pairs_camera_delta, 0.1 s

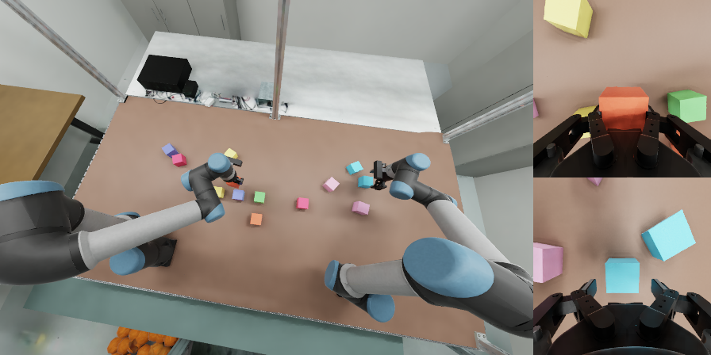R 621 11 901, -1 27 96, 18 -95 26, 85. L -185 20 859, 0 27 96, 95 30 -8, 53. Camera 959, 0 -27 -96

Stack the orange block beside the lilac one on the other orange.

R: position x=+0 y=+0 z=+0 grip=+1 | L: position x=+66 y=+77 z=-34 rotation rx=+0.0 ry=-1.2 rz=-4.3 grip=-40
